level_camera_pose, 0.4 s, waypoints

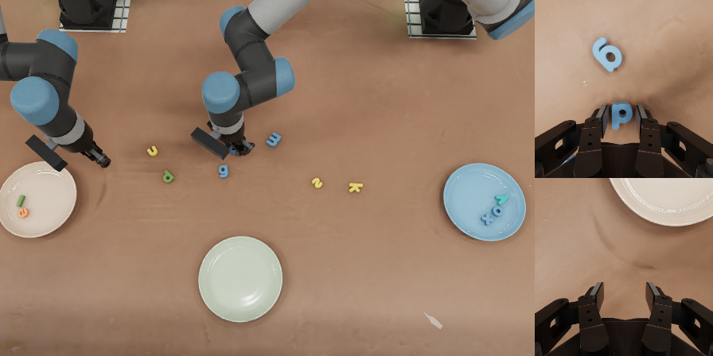R -432 965 386, 0 100 1, -77 0 64, 48. L -104 1035 438, 1 100 0, -81 1 59, 32. Camera 1055, -1 95 32, 100 2 0
R392741347500600501423500564048 L474759359501600500419501559032

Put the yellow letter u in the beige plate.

R418746357500600500439500580048 L474756359501600500419500559000
